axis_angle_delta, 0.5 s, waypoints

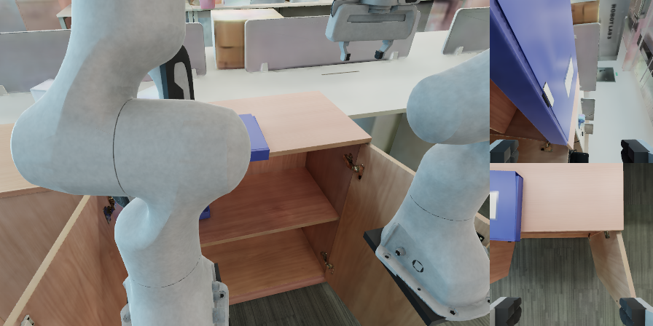R 332 -249 724, 0 3 -100, -1 -100 -3, 78. L 358 122 483, 63 -76 -18, 13 -13 98, 78. Camera -304 201 941, 78 -20 -59, -24 -97 0

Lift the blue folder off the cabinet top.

left position: -0.7 -2.9 -5.7; rotation: -0.34 -0.45 0.82 19.0
